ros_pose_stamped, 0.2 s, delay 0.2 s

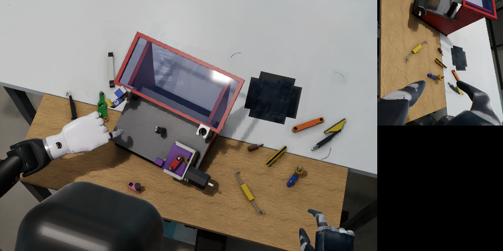R 322 -296 219, 63 49 -60, 71 -5 70, 41, tips 1 85 169, 1 144 182, -12 97 120, -32 101 120, -51 103 119. L 419 197 111, 56 -19 -81, 43 -77 48, 44, tips -14 103 158, -14 167 162, 5 116 106, 20 117 104, 41 119 105. Camera -16 -147 1315, 39 13 -91, 31 -95 0
right_pose: {position: {x: 0.3217, y: -0.2962, z: 0.2190}, orientation: {x: 0.580, y: 0.682, z: 0.436, w: 0.089}}
right_gripper: {position: 0.0413}
right_thumb: {thumb_x: 0.0015, thumb_y: 0.0850, thumb_z: 0.1694}
right_index: {index_x: 0.0011, index_y: 0.1444, index_z: 0.1823}
right_middle: {middle_x: -0.0120, middle_y: 0.0967, middle_z: 0.1201}
right_ring: {ring_x: -0.0321, ring_y: 0.1007, ring_z: 0.1196}
right_little: {little_x: -0.0507, little_y: 0.1035, little_z: 0.1187}
left_pose: {position: {x: 0.4186, y: 0.1971, z: 0.1106}, orientation: {x: 0.907, y: 0.286, z: 0.250, w: 0.183}}
left_gripper: {position: 0.0438}
left_thumb: {thumb_x: -0.0137, thumb_y: 0.1028, thumb_z: 0.1576}
left_index: {index_x: -0.0143, index_y: 0.1667, index_z: 0.1616}
left_middle: {middle_x: 0.0047, middle_y: 0.1159, middle_z: 0.1063}
left_ring: {ring_x: 0.0201, ring_y: 0.1165, ring_z: 0.1036}
left_little: {little_x: 0.0411, little_y: 0.1194, little_z: 0.1045}

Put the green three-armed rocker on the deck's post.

right_pose: {position: {x: 0.3217, y: -0.2963, z: 0.2188}, orientation: {x: 0.581, y: 0.682, z: 0.436, w: 0.089}}
right_gripper: {position: 0.0399}
right_index: {index_x: 0.0011, index_y: 0.1445, index_z: 0.1824}
left_pose: {position: {x: 0.4490, y: 0.2507, z: 0.0827}, orientation: {x: 0.916, y: 0.242, z: 0.303, w: 0.099}}
left_gripper: {position: 0.0414}
left_index: {index_x: -0.0143, index_y: 0.1668, index_z: 0.1616}
